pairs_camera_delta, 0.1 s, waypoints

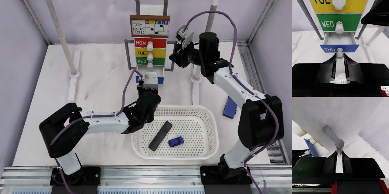R 114 -175 922, -70 -37 61, 66 -67 34, 13. L 15 -52 924, 7 -79 61, 100 5 -6, 22. Camera 944, -2 -51 -86

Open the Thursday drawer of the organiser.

R: position x=+4 y=-10 z=+5 rotation rx=+1.6 ry=+1.6 rz=+1.4 grip=-13 | L: position x=-5 y=+78 z=-35 rotation rx=-0.7 ry=+0.0 rz=-0.3 grip=-22
